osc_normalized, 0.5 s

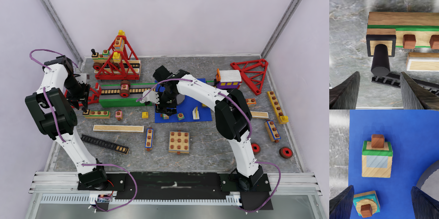R 328 19 69, -2 35 -94, 99 12 3, 57. L 337 437 93, 2 1 -100, -1 -100 -1, 39. Camera -110 4 850, 49 3 -87, 1 -100 -3

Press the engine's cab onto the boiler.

[0.000, 0.001, 0.001, -0.009, 0.006, 0.002, -0.30, -0.002, -0.001, 0.004, 0.000, 0.000, 0.000, 0.12]
